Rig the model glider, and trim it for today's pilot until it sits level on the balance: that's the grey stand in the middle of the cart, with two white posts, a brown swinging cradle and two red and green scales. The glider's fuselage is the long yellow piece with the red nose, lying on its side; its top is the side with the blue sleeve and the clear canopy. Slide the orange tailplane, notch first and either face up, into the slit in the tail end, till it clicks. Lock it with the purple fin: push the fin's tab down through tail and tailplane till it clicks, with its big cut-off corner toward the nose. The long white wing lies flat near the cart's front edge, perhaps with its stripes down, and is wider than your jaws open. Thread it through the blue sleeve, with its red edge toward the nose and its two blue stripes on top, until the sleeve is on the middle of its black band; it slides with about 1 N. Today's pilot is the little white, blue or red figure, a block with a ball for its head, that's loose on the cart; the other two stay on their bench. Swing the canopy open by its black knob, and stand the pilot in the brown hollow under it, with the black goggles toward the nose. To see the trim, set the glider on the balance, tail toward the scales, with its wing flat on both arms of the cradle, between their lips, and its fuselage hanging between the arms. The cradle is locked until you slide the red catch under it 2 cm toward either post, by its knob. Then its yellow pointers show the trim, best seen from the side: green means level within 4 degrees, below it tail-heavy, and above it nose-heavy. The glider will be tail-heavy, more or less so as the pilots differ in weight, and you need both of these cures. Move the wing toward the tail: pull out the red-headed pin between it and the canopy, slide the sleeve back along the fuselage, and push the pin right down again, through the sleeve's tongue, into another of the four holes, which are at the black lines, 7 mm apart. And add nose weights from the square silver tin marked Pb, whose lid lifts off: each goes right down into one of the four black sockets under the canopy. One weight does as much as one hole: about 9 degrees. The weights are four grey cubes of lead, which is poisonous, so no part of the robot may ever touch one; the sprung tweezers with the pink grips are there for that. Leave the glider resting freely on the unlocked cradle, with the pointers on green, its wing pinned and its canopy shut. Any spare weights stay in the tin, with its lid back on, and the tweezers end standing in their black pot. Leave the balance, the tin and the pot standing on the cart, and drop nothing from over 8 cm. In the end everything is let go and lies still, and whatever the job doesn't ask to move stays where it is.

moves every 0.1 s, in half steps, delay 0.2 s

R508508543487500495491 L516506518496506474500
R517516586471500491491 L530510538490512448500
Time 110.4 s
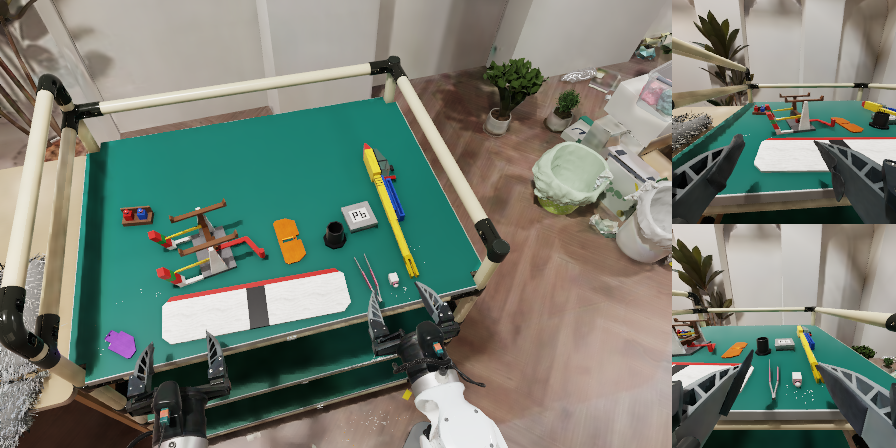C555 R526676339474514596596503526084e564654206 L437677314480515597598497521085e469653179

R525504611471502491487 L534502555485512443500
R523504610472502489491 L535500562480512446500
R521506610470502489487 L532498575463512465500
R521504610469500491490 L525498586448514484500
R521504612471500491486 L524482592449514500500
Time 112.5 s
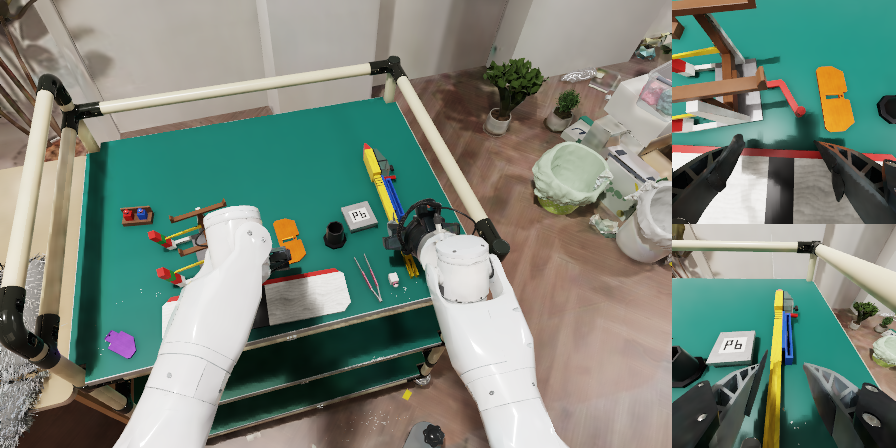C555 R534685385481558579597500524052e561645254 L460688350491593536597500526085e452626250

R491524529 L500518500e489490504
R495520521 L500508500e485490505
R497512512500500500460 L494506482496500501500
R499504504502500500460 L498506467494498501500
R500502500500500500462 L505508460492498498500
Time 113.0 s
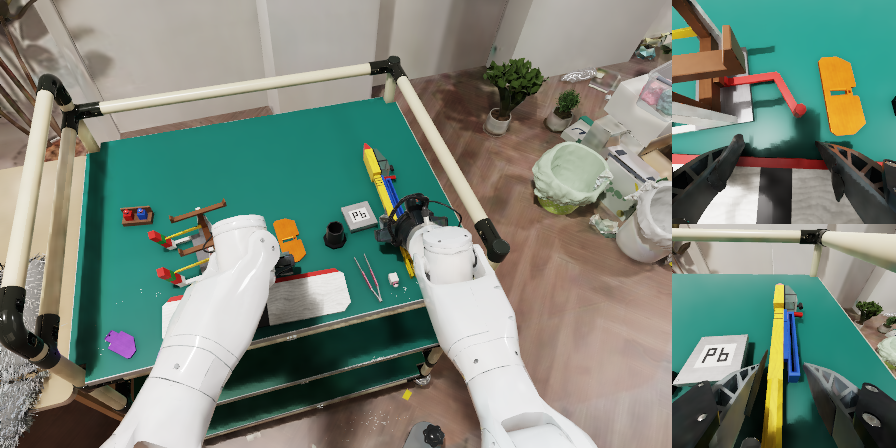C555 R532690391481558579597500524038e558641262 L461692350490593536597500526085e451625250

R500502498500500500468 L512508460493500496500
R500502498500500500468 L506508475e476502490
R500502500500500500468 L505508479495500497500e470496495
L498506475494502501500
L500506473
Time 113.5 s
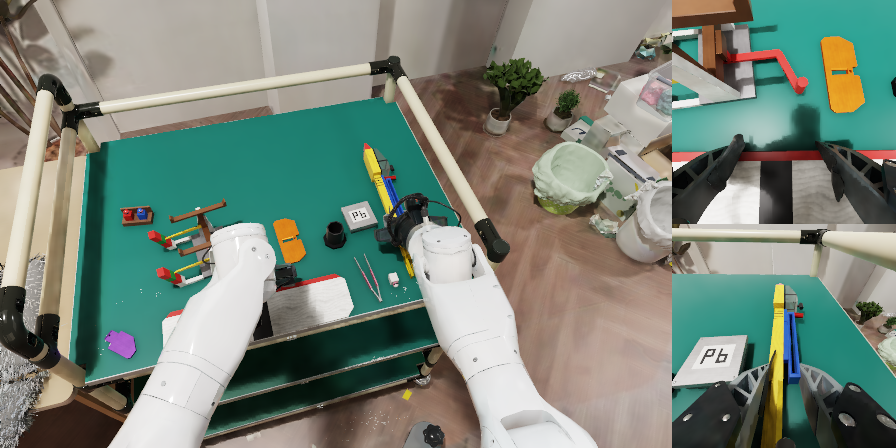C555 R532690391481558579597500524033e558640262 L463692342492595531596499526085e447628247

L502506482
L502508484496500499500e481490502
L502508482e477486503
L496506483495500503500
L498506481
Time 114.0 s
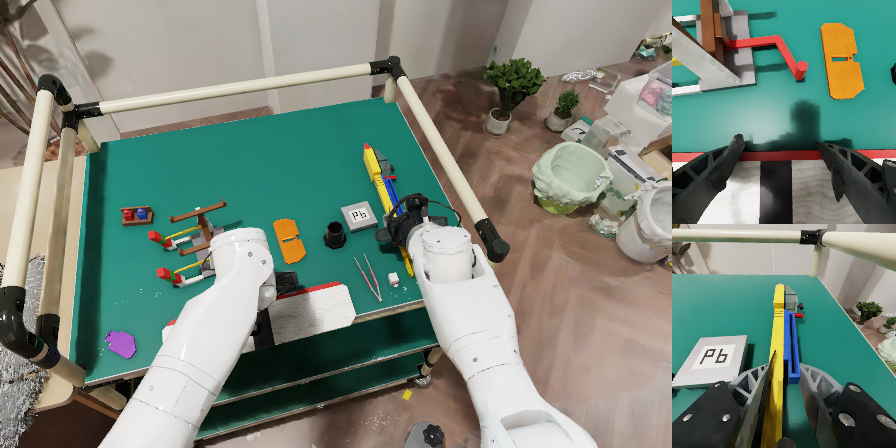C555 R532690391481558579597500524033e558640262 L464692339493595530597499526085e444628246

L501506480496500499500
L501508486e485492501
L499508494e487488503
L497506495
L497506495
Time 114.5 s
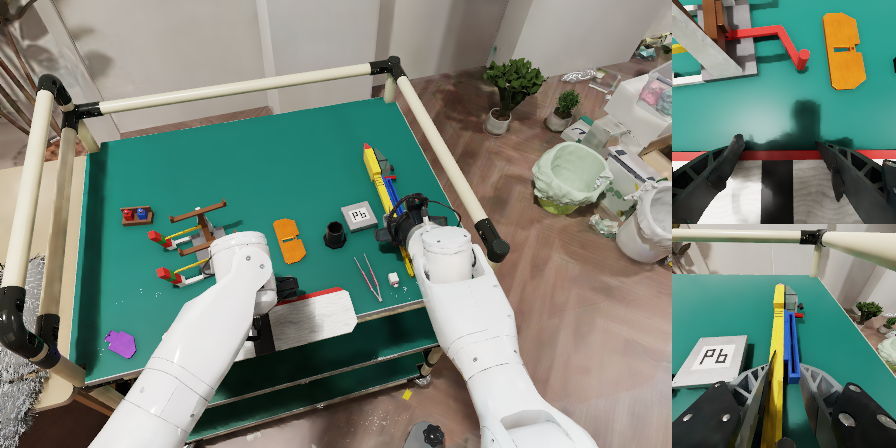C555 R532690391481558579597500524033e558640262 L464692337493596528597500526085e441627246

L497506495
L497508495
L497508495
L497506495
R489472495 L496476491500500502500
R478444491500500502490 L494446488501500504500
R487436460500504527490 L499450451519506515488
R504446431498510551490 L503470406531510524488e411530413
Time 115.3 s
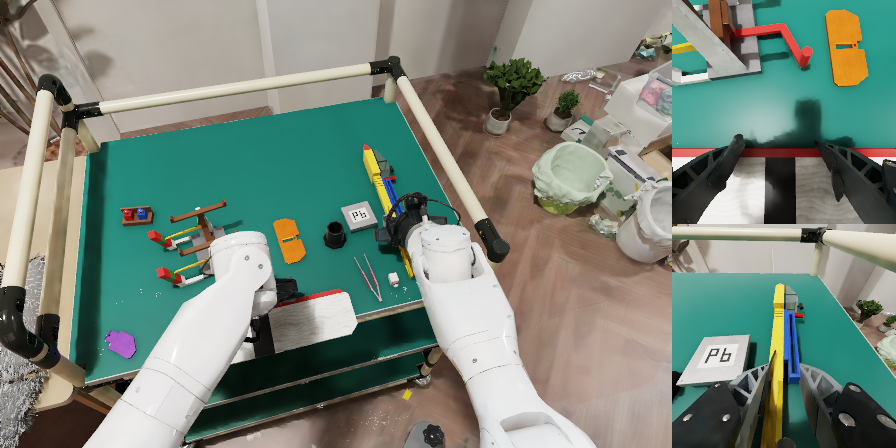C555 R529687390481559578597500524033e557643258 L463687334491596527596502526085e436627242

R527470412494512560490 L506494380536522531482e407524398
R530476408494512562490 L497494388540530538487
R533478411494512562490 L498504411537538542486
R527480412492508562490 L497510434535544545492
R523482419488500561490 L490514456533544545490
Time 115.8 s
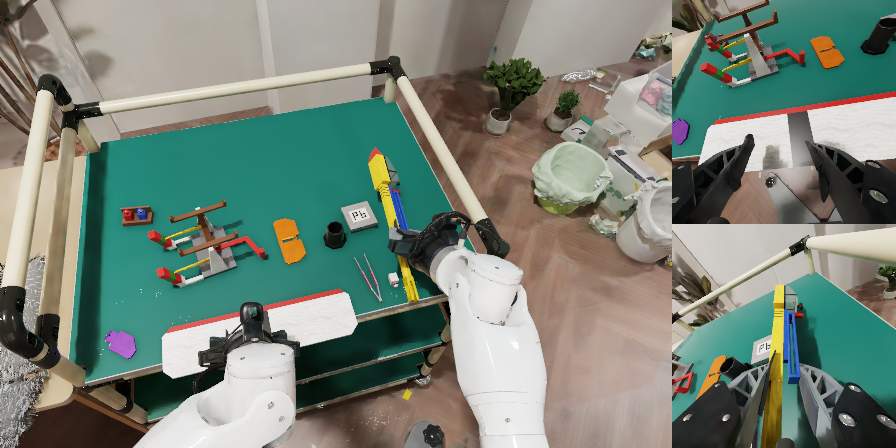C555 R531678369457547577584552515033e557651241 L462682312473574562596526511059e420631224

R519484426488494561490 L487518466530546546493
R515488436487488556490e537506474 L483516476530548548492e464478461
R510494441485480556490e565504485 L482516481530548548495e470478468
R506502448486474552490 L477522484528544548493
R501506451484472550490 L478522491527546550495
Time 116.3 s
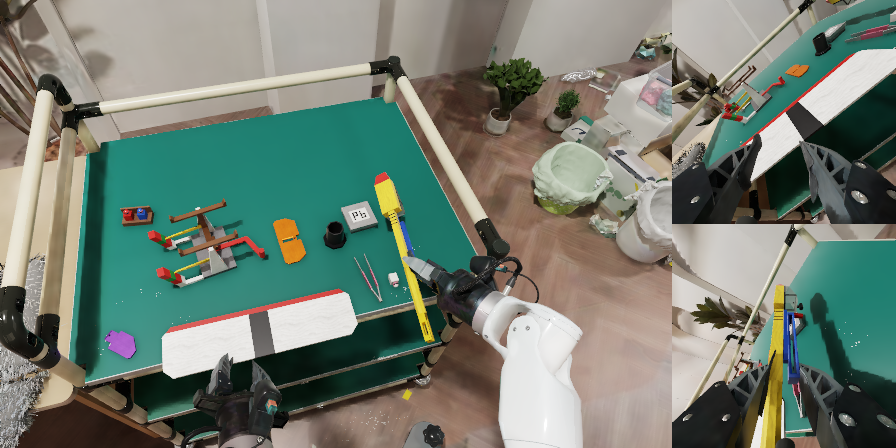C555 R533673348426521564536593511033e565653230 L459684305485535593572568486044e409626213

R493510449484468550490e620474522 L478518497529546550493
R490512448484466550490 L476518496529546550495
R495516470488480524490 L476520496529546550493
R497508493495494503490 L474518498529546550495
R500492502e528488504 L475516500529546550493
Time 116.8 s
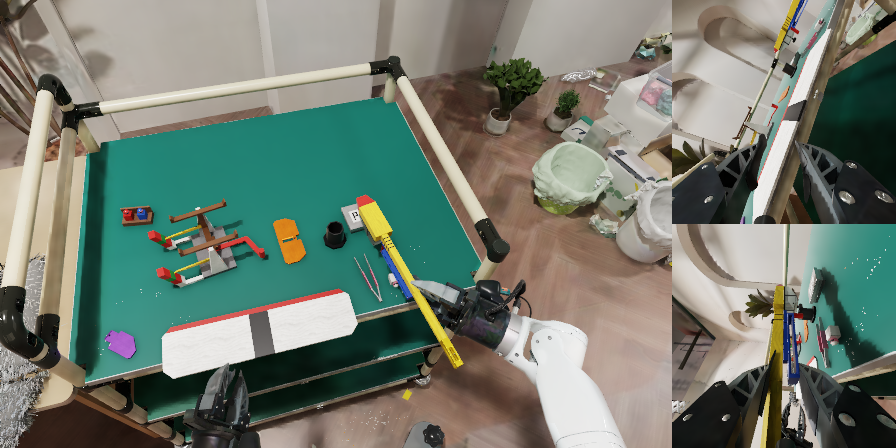C555 R531675338411497545499600504033e584650233 L455688304515509598532594486035e406622212

R501490502e534484506 L479516501531546550495
L485510503518526529500
L493504504504506507500e501504496
R501496502 L506496501e500504492
hold
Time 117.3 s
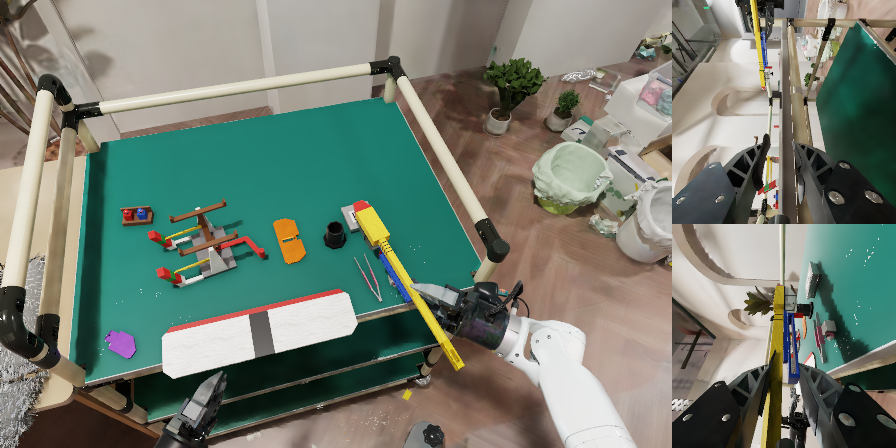C555 R531674338411497545499600504033e588648235 L452691304542500591500600500029e407621216

hold
hold
hold
hold
hold
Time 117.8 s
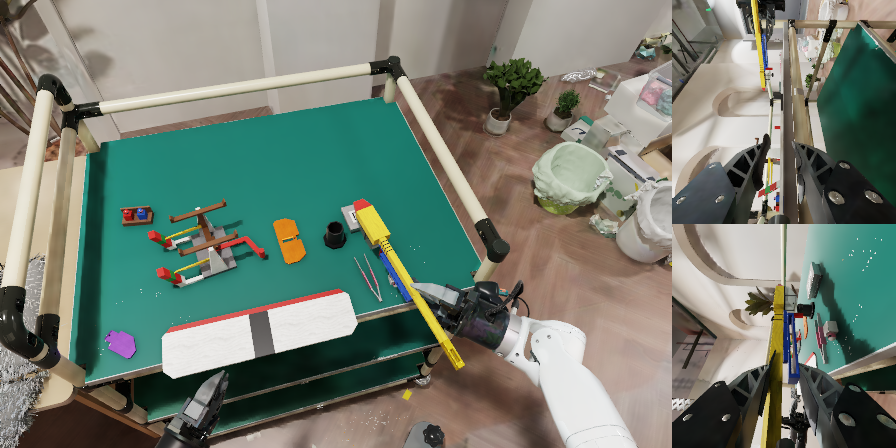C555 R531674338411497545499600504033e589648235 L452691304542500591500600500029e407621215

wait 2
L507502514
L512502527
L515500530
L512498527
L508500520500502500500
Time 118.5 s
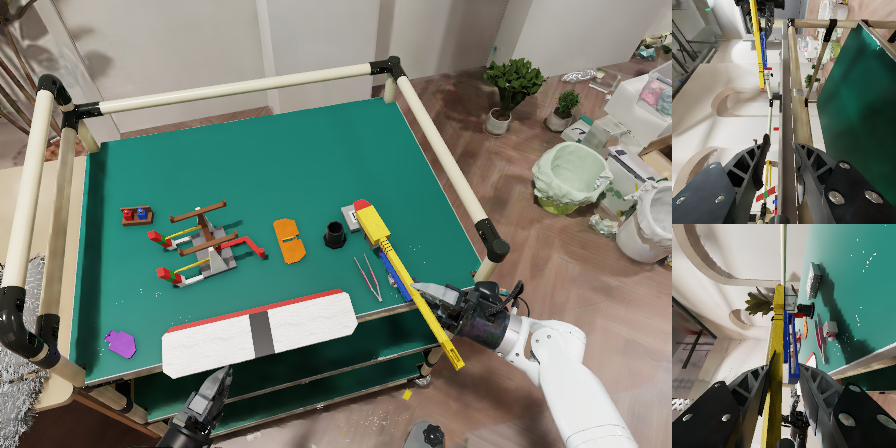C555 R531674338411497545499600504033e589648235 L454691308542500591500600500029e408622217

L504498517
L504498517
L507498516
L506498518
L505500515
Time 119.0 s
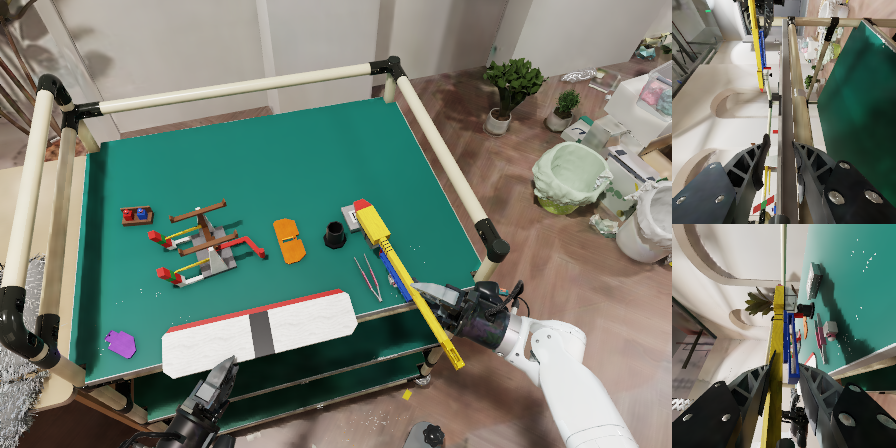C555 R531674338411497545499600504033e589648235 L456691311543500590500600500029e410623219

L504498511502500500471
L501498506500500500471
L499498504500498500486
hold
hold
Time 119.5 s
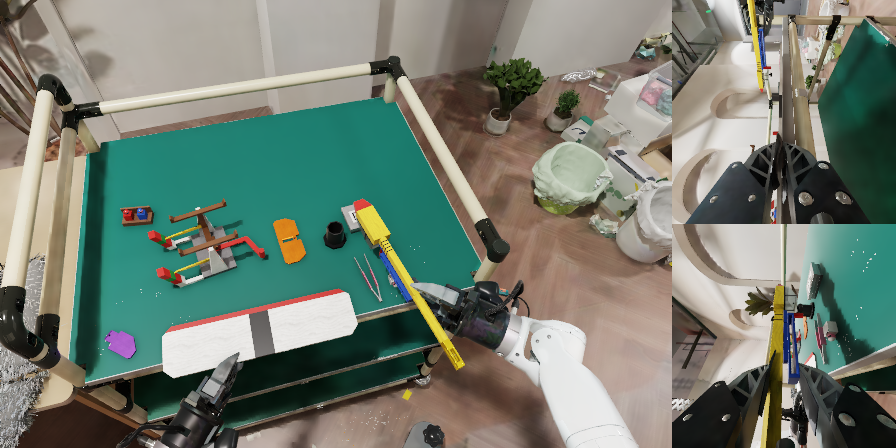C555 R531674338411497545499600504033e589648235 L456691313543500590500600500004e410623220

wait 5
L509476496502498500497
L520454494502494500497
L540444489504486501497
L557444487506480499497
L559458487505486497497
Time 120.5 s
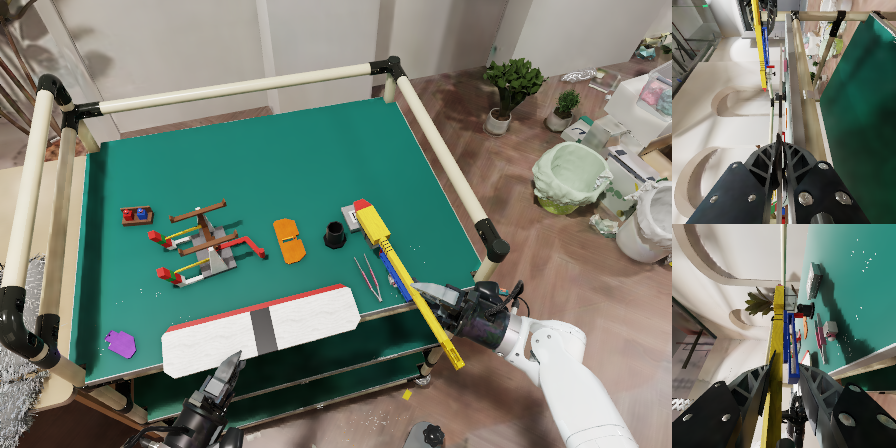C555 R531674338411497545499600504033e589648235 L459684312536499593497600502004e409621219

L545474490502490499497
L532482495502492500497
L531486497502496499497
L519492498
L516496502
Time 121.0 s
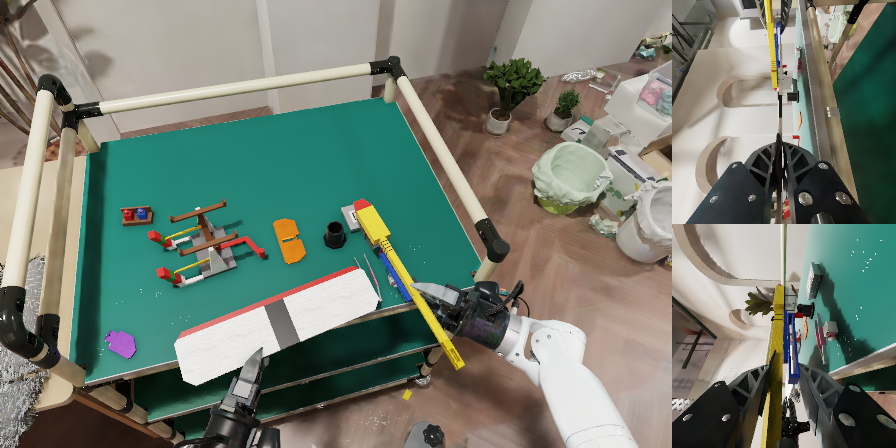C555 R531674338411497545499600504033e589648235 L470677310526496596497600505004e409622218

L513498505
L517498506
L515500506
L515500506
L513500505
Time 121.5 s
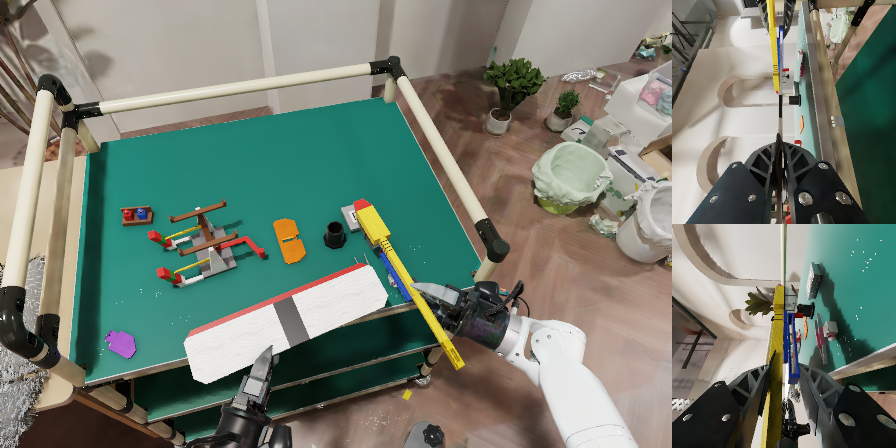C555 R531674338411497545499600504033e589648235 L473677311526496596498600505004e410623219

L509500504
hold
hold
hold
hold
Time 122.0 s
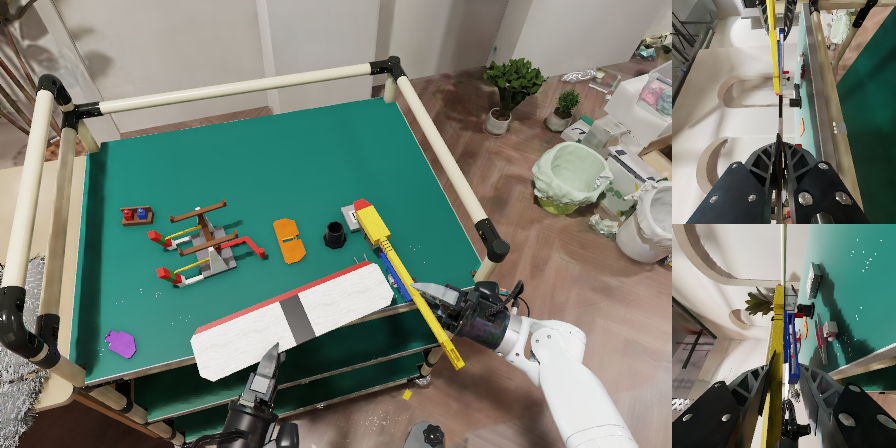C555 R531674338411497545499600504033e589647235 L475677312526496596498600505004e411624220

R493500503
R488500506
R487498503501500502490
R486500499e519490507
R485502494e526486504
R484508488
R482502490
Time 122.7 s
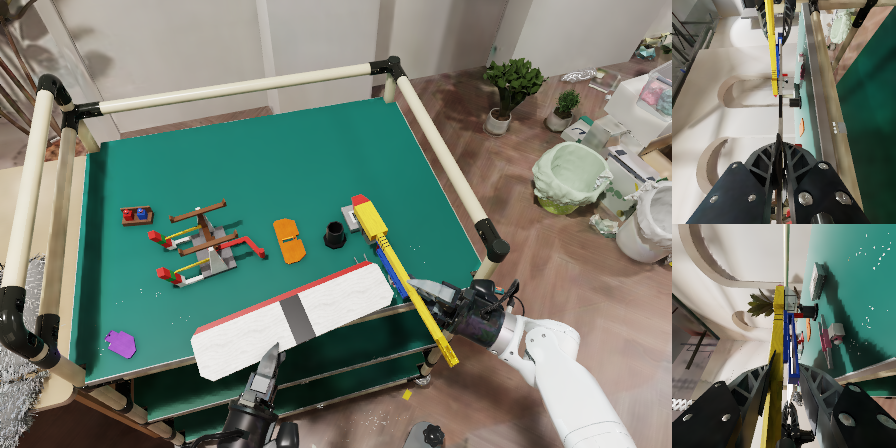C555 R529674339411496545498600505033e591647236 L475677312526496596498600505004e412624220

R486502491
R486500491e516492502
R485500492e522488503
R482504488
R484502490
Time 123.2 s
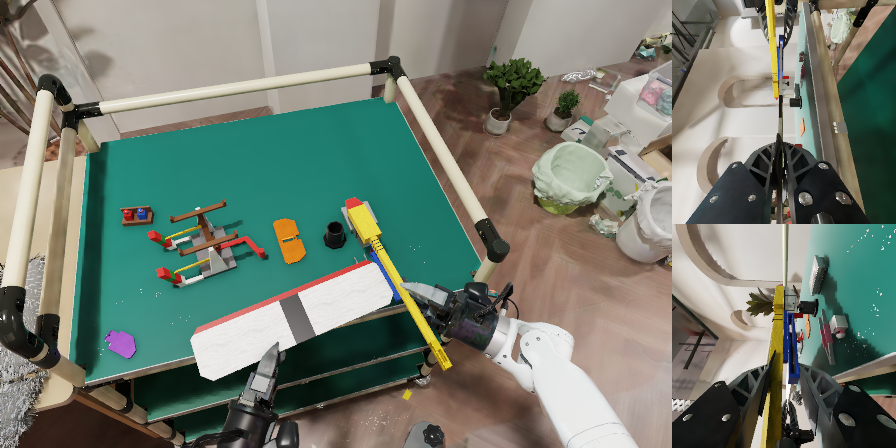C555 R526674338411496546498600505033e593646235 L475676312526496596498600505004e412624220

R486500491
R484500490
R484500490e512492503
R484500490e516490504
R481502485
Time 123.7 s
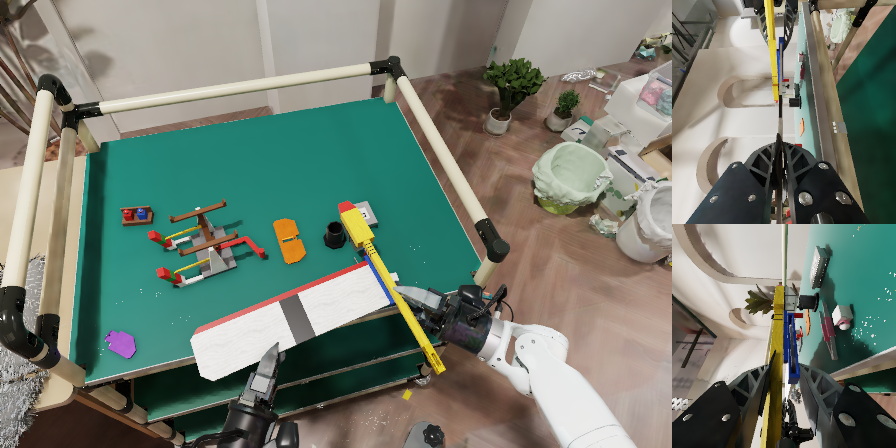C555 R523674336411496546498600505033e594645235 L475677312526496596498600505004e412624220

R482500488
R482500488
R484500490
R484500490
R490500491e507496504
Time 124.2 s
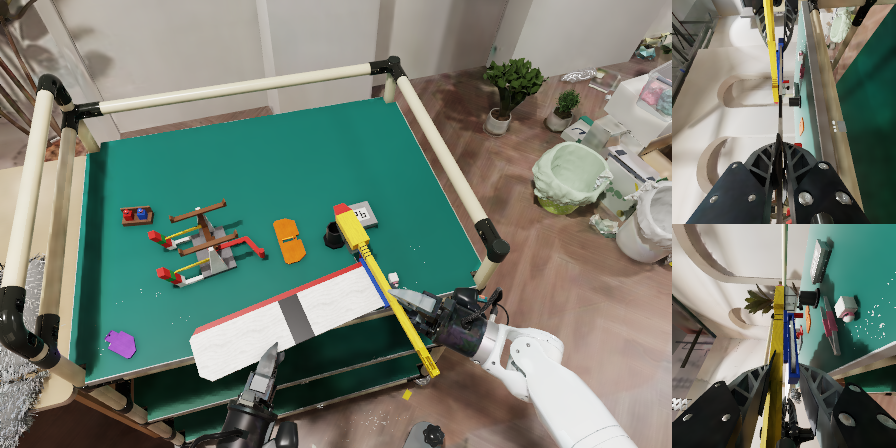C555 R520674335411496545499600505033e596644235 L475677312526496596498600505004e411624220

R495500495e507494504
R495500495
R496498499
hold
hold
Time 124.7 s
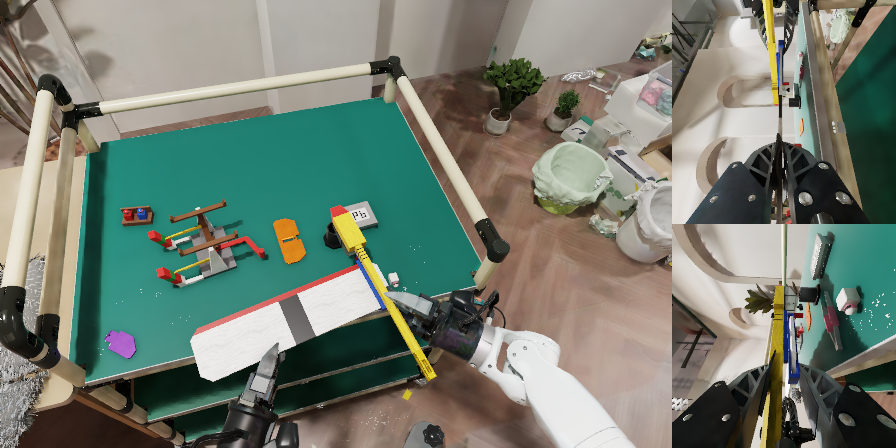C555 R520674334411496545498600505033e596644235 L475677312526496596498600505004e412624220

hold
R500500500
R500502500
R487502495
R472502487
R454502477
R445504471
R442502468
R442502468
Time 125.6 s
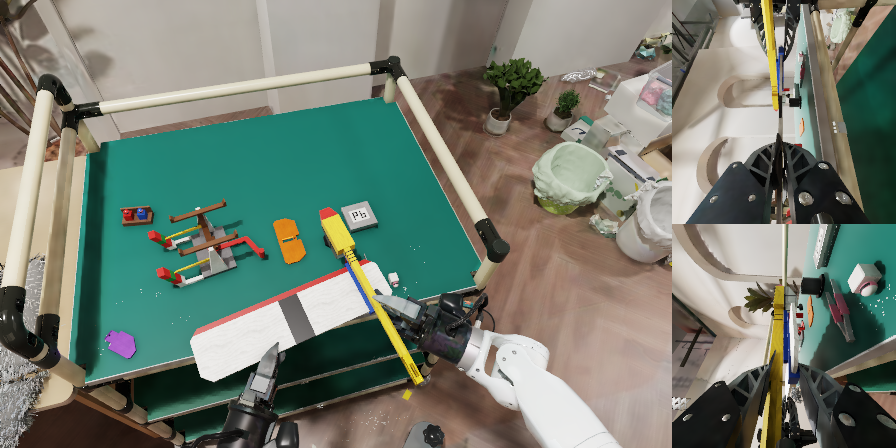C555 R511674331411496545498600505033e594646233 L475677312526496596498600505004e412624220

R442502468
R440502467
R444504468
R451504472
R464504479
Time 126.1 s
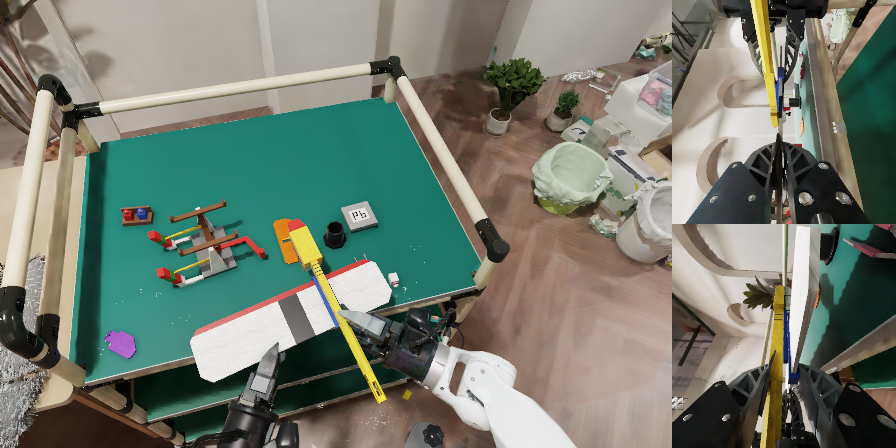C555 R497674324411496545498600505033e589649229 L475677312526496596498600505004e412624220

R471502483
R475502486
R477504486
R480504487
R490504491
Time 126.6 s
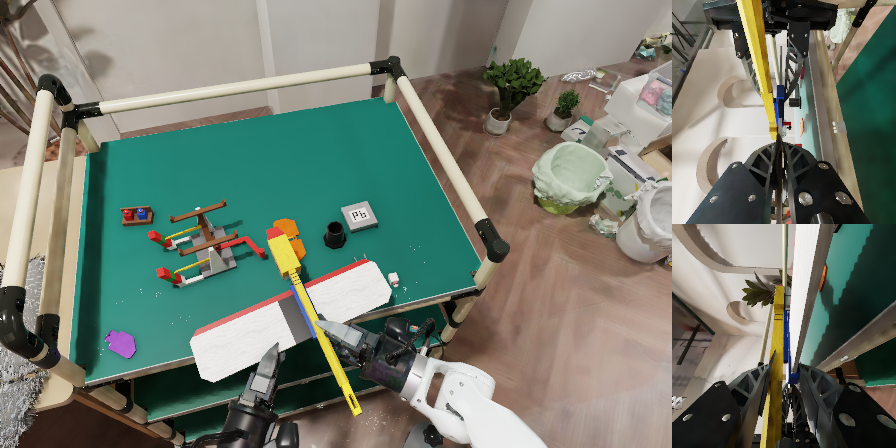C555 R489674320411496545498600505033e586650227 L475677312526496596498600505004e412624220

R491504494
R489504493500502498490
R486502491
R486502491
R490502491
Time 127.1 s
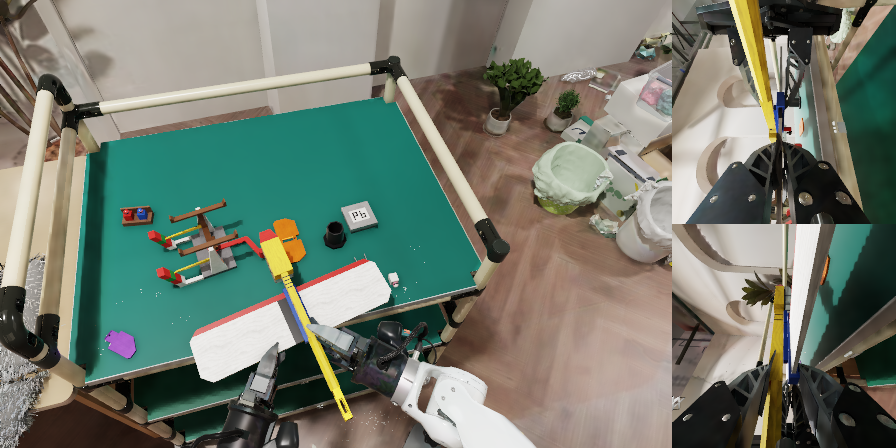C555 R486674318411496546498600506033e585651226 L475677312526496596498600505004e412624220

R495504495
R499504496
R499504498
R499504498
R499504498
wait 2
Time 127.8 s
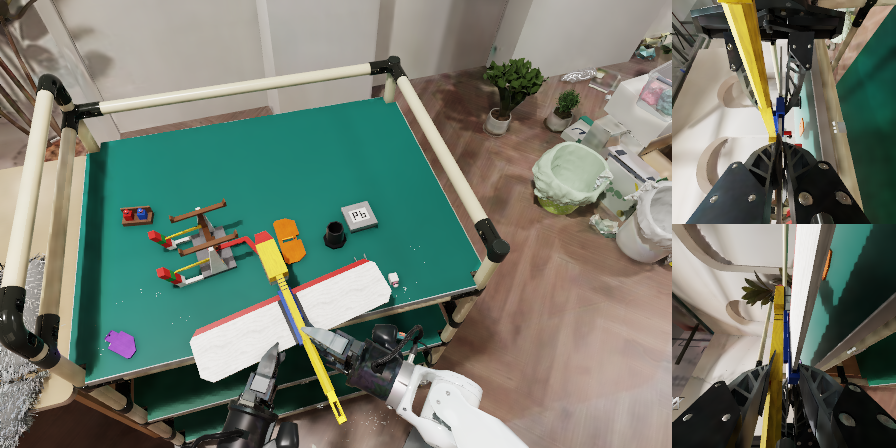C555 R485674318411496546498600506033e584651225 L475677312526496596498600505004e412624220

L500500500500498500525
L500500500500498500525
L498500500500500500517
L496502501
L496502501
hold
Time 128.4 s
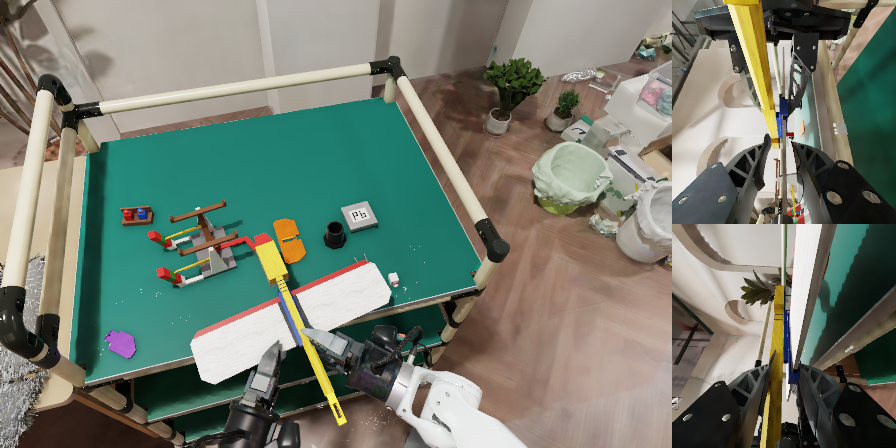C555 R485675317411496546499600505033e584651225 L476677312526496596498600505027e411624219

hold
L484502461
L473502424500498498500
R534504479501504496490 L435494434499486471500
R568510456499506494490 L405478465498474446500
R585520444498504491490 L384472487500468438507
R583518445500504490490 L382472493501468436507
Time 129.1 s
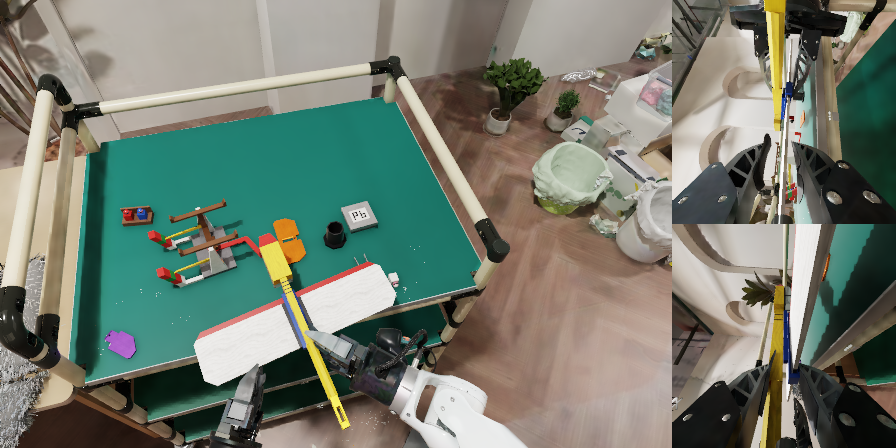C555 R491675314412498548501600506033e589649220 L463674301515491598517598506027e407623211

R585524446501506488490 L380484505498468440507e485492449
R585524444500506490490 L380498513493472441500e486490454
R549510466 L385520518489476444505
R517506490 L389530525485478449500
L398536532483472449505
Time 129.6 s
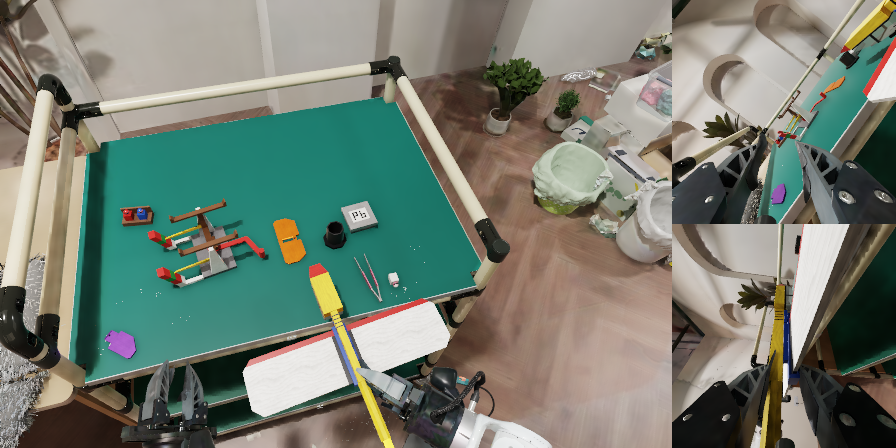C555 R509680301414504551508600506033e602642209 L432673303484497599566574513038e403621200

L405534535484466447500
L437520532488460446505
L457510527490452448500
L486502523490450448500
L495494519489448450500
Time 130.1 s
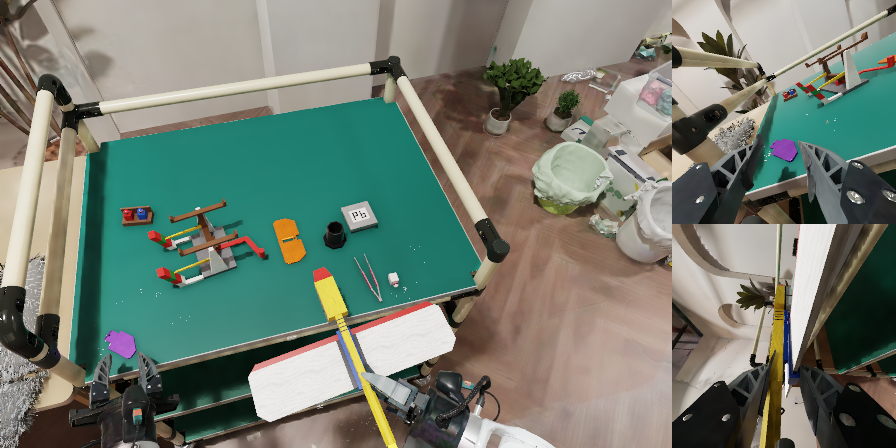C555 R510679301414504551508600506033e603641208 L409683309453530583587535536045e404621203

L508488518491446453500e536542537
L512486517490444455500e547548546
L515490514490442455506
L511490515490442455506
L512488517490442455505
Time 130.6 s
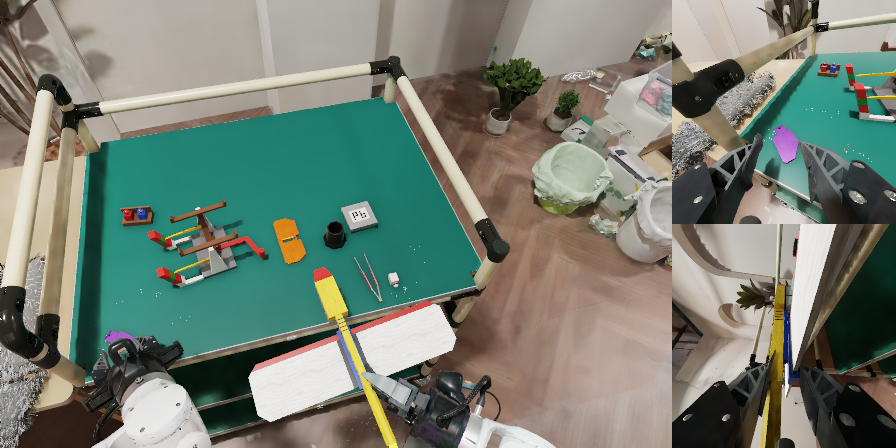C555 R510679301414504551508600506033e603641208 L409683311437559551568510572048e410626213

L508486516490442456500
L507490514496466474500
L474478506498486500500e475432537
L483486504
hold
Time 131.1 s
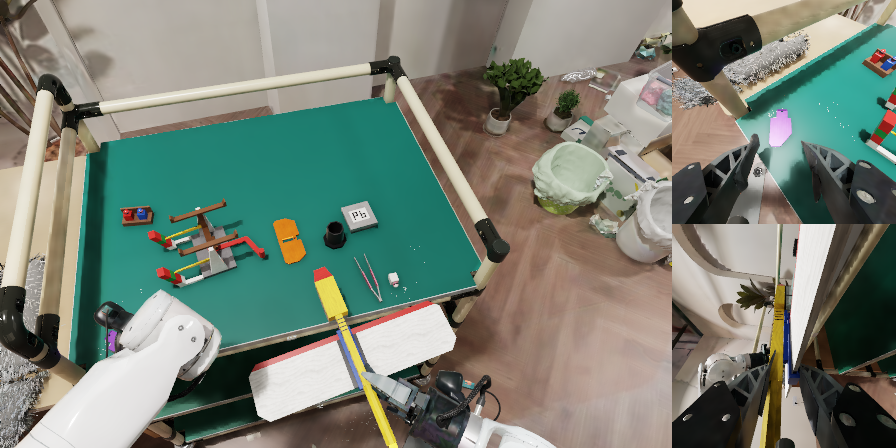C555 R510679301414504551508600506033e603641208 L411681313443579524540500592052e413619229

hold
hold
L490518506
L483534512
L484534507
L488528506
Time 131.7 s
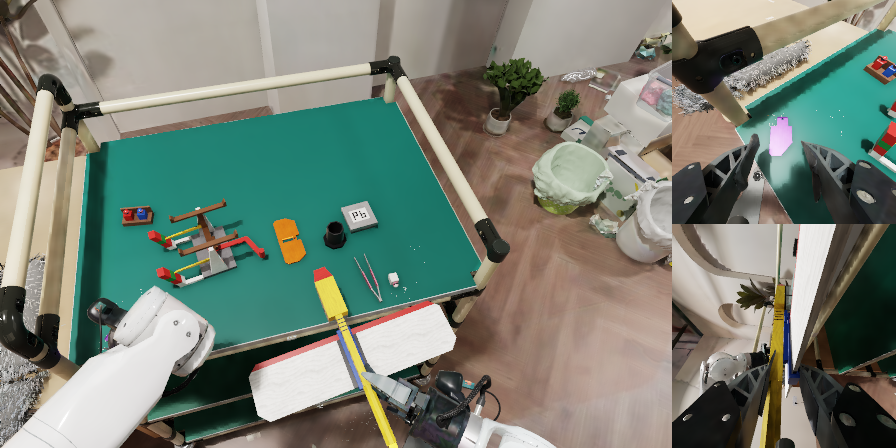C555 R510679301414504551508600506033e603641208 L409684315443579525540500592052e413618230

L488524506
L489522504500502500500e497492505
L493518503e497488505
L489508502
L491508502
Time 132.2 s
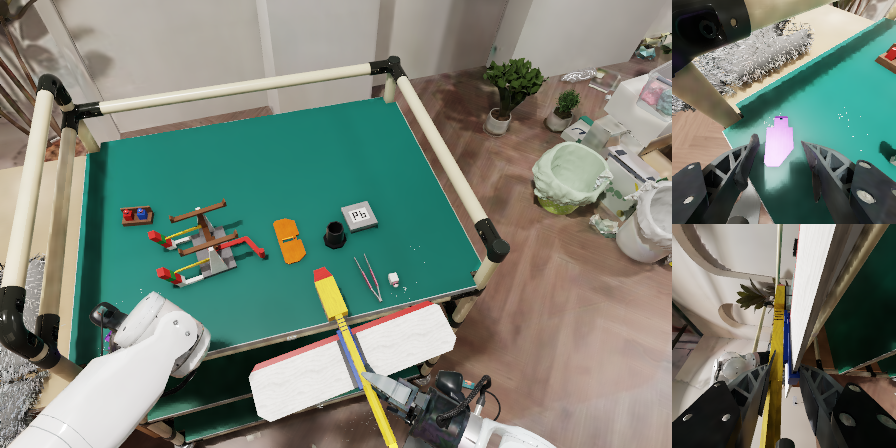C555 R510679301414504551508600506033e603641208 L407690316444579526541500591052e414618231

L491512504
L491514504
L496512501
L498508500498500500460
L502506499498500500460e499492504
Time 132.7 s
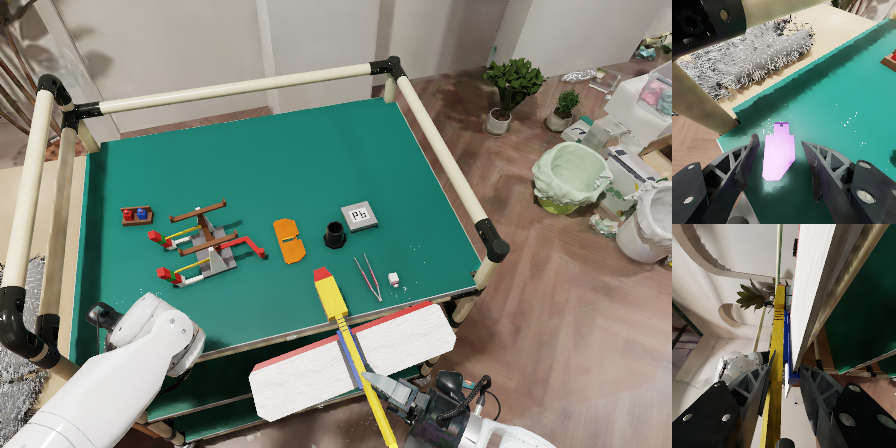C555 R510679301414504551508600506033e603641208 L404691317443578526541500591052e414618232

L501506496498500500461e497492503
L501504496500500500465
L501504496500500498465
L501506496499500498465
L501506496
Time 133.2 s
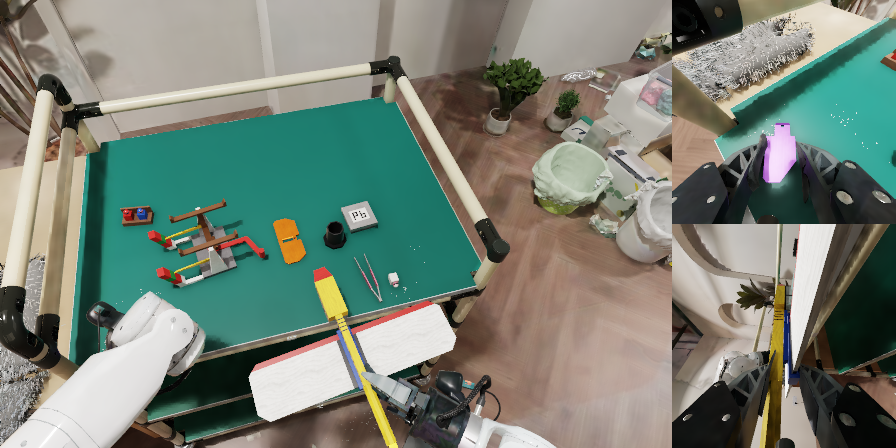C555 R510679301414504551508600506033e603641208 L405691318443578526541500591035e414617232

L501504496
L501504496
L501504496
L501504496
L501504496
L501504496
L501504496
L516482502500504500490
L531460509500508500490
L552466524502514500490
L563484531502518500490
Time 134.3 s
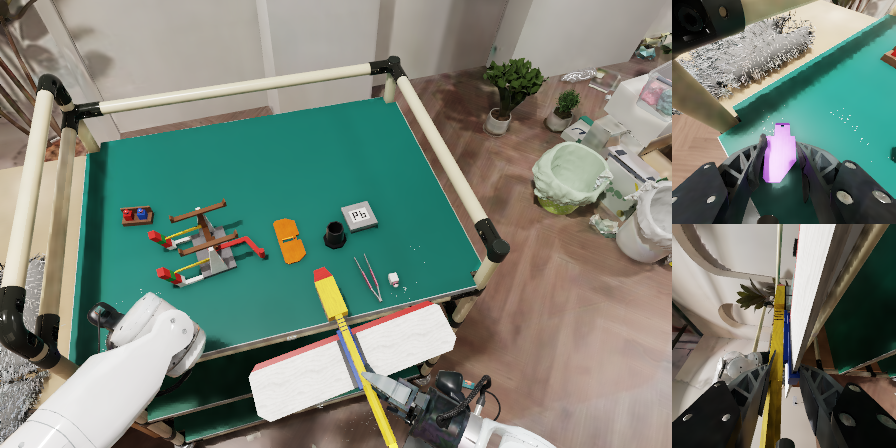C555 R510679301414504551508600506033e603641208 L409688318445579527544501590035e414617233

L573496530500520500490
L544494521502512500490
L544494521502512500490
L556494525502516500490
L573494531502520500490e520494527
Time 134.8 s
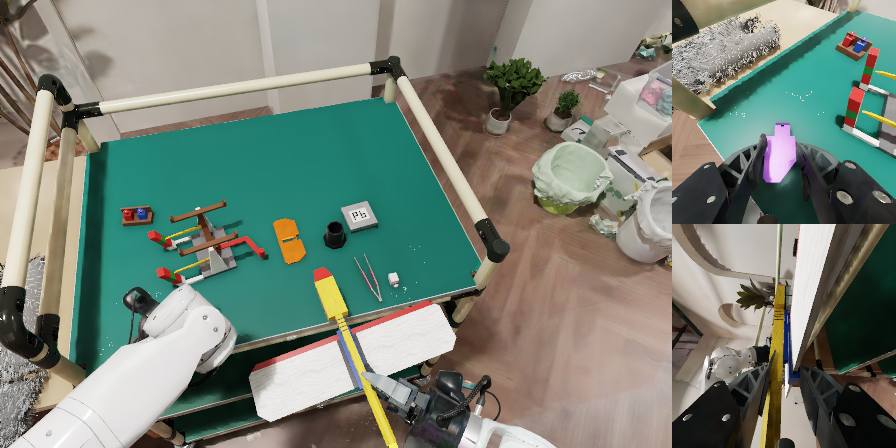C555 R510679301414504551508600506033e603641208 L420687323448579533554501584035e417616237

L544494521502514500490e512488519
L544494523502512500490
L556494525502516500490
L573494531502520499490
L542494520502512500490
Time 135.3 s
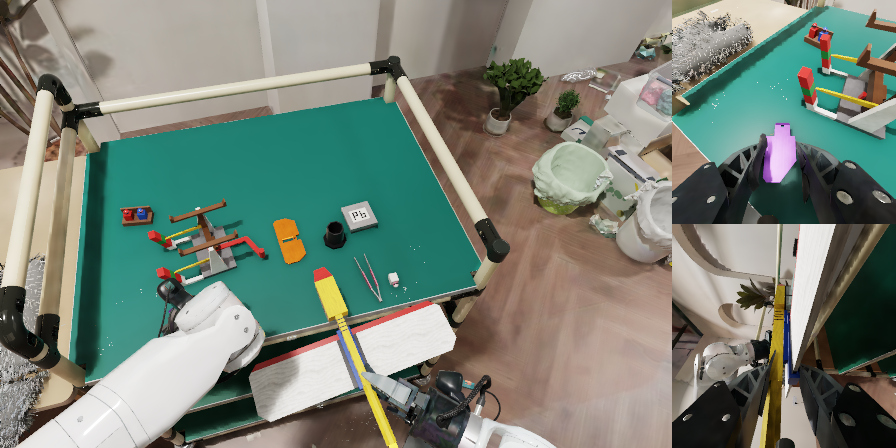C555 R510679301414504551508600506033e603641208 L435687328453579540566501575035e421616241

L542494520502512500490
L555496527502516500490
L569494531502518500490
L544494521502512500490
L535498518502510500490
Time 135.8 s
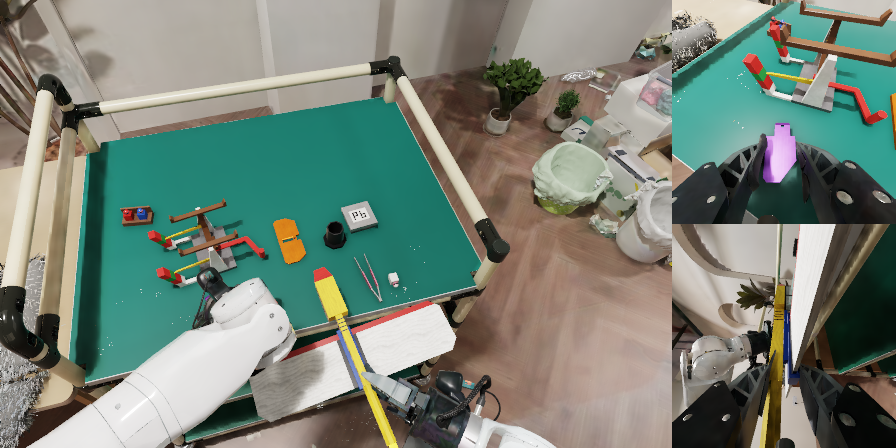C555 R510679301414504551508600506033e603641208 L449687334460579546575500566035e427616245

L533504518502510500490
L537504517502510500490
L528502513500508500490
L522500511500506500490
L516500510
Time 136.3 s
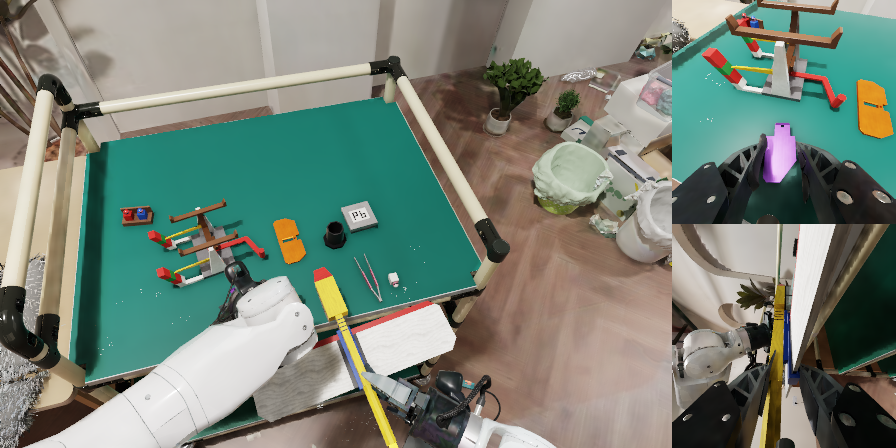C555 R510679301414504551508600506033e603641208 L458688337464579549581500559035e432617248

L511504507e506490510
L503508505e503492507
L499508506
L501510504
L501510502
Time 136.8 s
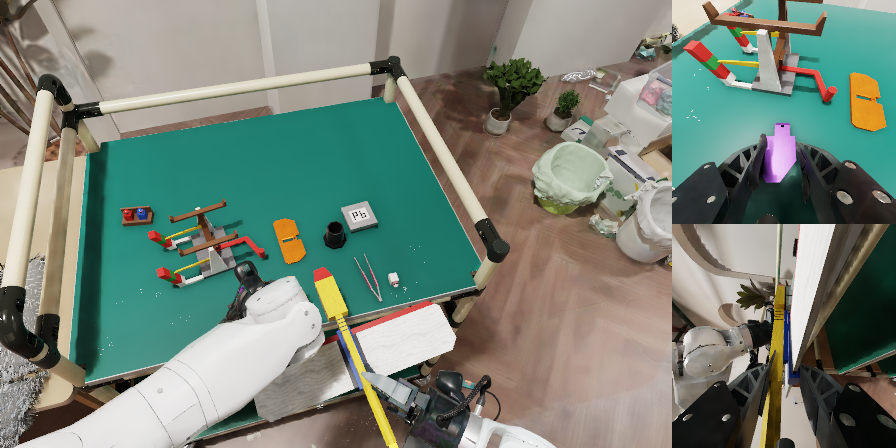C555 R510679301414504551508600506033e603641208 L459690338464579549581500558035e434616250

L501506502502502500515
L501500502502502500515
L500500500502500500512
hold
hold
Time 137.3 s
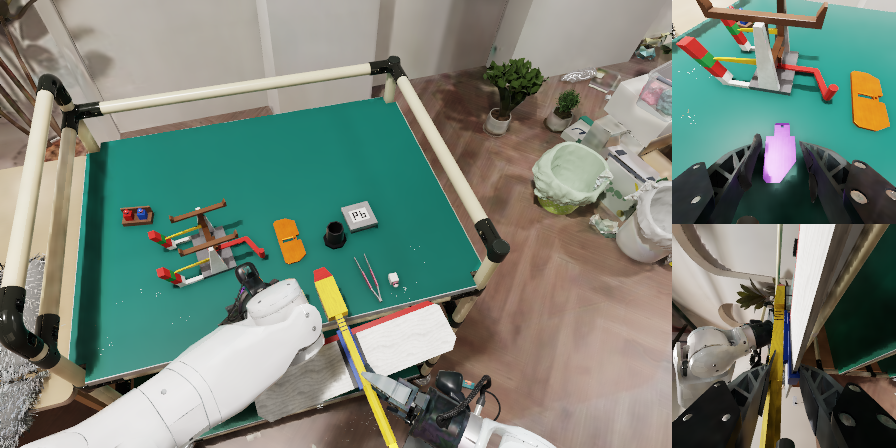C555 R510679301414504551508600506033e603641208 L459692338464579550581500558048e433617249

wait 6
L515472473503504495500
L527442447505508489500
L531436421517522473500
L528442406526532459500
L518456387526534453496
